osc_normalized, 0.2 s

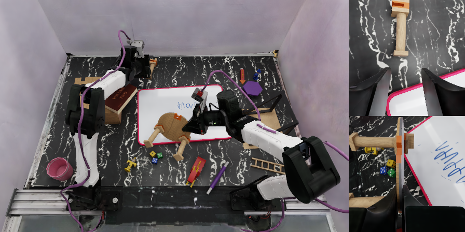R 245 -35 146, 18 91 -37, 86 -33 -40, 5. L 570 145 95, 77 -26 -58, -19 -96 18, 46. Camera -168 12 930, 51 -1 -86, 0 -100 1

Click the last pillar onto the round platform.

[0.000, 0.000, 0.000, 0.000, 0.000, 0.000, 1.00, 0.057, -0.018, -0.091, 0.054, -0.031, 0.000, -0.04]
